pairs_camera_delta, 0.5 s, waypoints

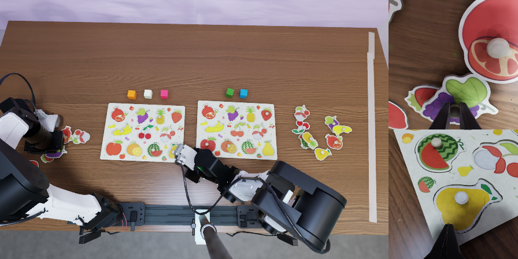R -47 103 779, -71 -18 69, 46 -86 24, 0. L -489 70 775, -21 39 90, 97 -5 25, 11. Camera 795, 1 -29 -96

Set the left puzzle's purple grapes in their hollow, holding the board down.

R: position x=+10 y=+12 z=+13 rotation rx=-2.6 ry=+3.3 rz=-1.1 | L: position x=+35 y=-19 z=-43 rotation rx=+1.8 ry=-0.3 rz=-4.3 grip=-6
